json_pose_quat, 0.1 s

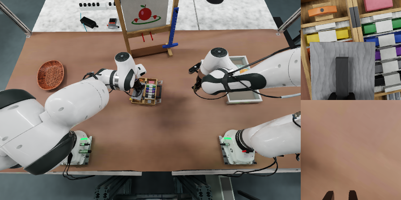R 338 -295 109, -3 -3 -100, 60 -80 1, 19. L 342 116 94, 0 -11 -99, -28 -95 11, 14. Camera -58 18 928, 36 1 -93, 0 -100 -1
{"right": {"position": [0.338, -0.295, 0.109], "rotation": [0.011, 0.949, 0.314, -0.017], "gripper": 0.019}, "left": {"position": [0.342, 0.116, 0.094], "rotation": [0.057, 0.988, -0.141, 0.006], "gripper": 0.014}}

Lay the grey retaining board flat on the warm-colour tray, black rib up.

{"right": {"position": [0.343, -0.290, 0.117], "rotation": [0.001, 0.956, 0.294, -0.003], "gripper": 0.020}, "left": {"position": [0.365, 0.114, 0.087], "rotation": [0.055, 0.996, -0.068, -0.002], "gripper": 0.000}}
